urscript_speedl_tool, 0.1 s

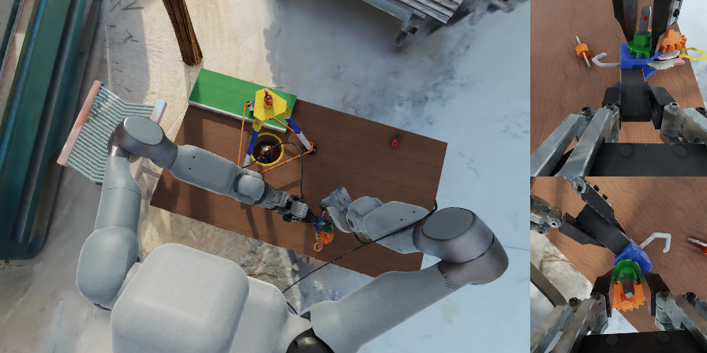R 198 1290 145, -23 97 1, 84 19 50, 29. L 160 1308 172, 71 67 -23, -34 4 -94, 24. Camera 1541, 0 97 24, 100 0 0

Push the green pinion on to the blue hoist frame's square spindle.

speedl(in_tool([0.004, -0.001, 0.002, 0.00, 0.00, 0.00]), a=5) # right
rq_move(255) # right
speedl(in_tool([-0.002, -0.007, -0.003, 0.00, 0.00, 0.00]), a=5) # left
rq_move(255) # left
